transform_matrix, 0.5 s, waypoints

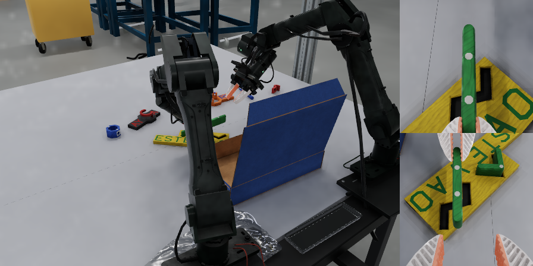R 421 -94 122, 1 75 -66, 100 2 4, 35. L 408 27 75, 4 -74 -67, -100 -5 -1, 9. Camera -404 589 625, 71 -48 -51, -56 -83 0
right matrix: -0.044 0.999 0.009 0.421 0.663 0.022 0.748 -0.094 0.747 0.039 -0.664 0.122; gripper: 0.035
left matrix: 0.024 -0.999 0.040 0.408 -0.668 -0.046 -0.743 0.027 0.744 -0.009 -0.668 0.075; gripper: 0.009

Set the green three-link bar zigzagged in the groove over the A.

right matrix: -0.024 0.999 -0.026 0.412 0.673 0.036 0.739 -0.087 0.739 0.000 -0.673 0.104
left matrix: 0.027 -0.999 0.035 0.406 -0.669 -0.044 -0.742 0.027 0.743 -0.003 -0.670 0.073; gripper: 0.000
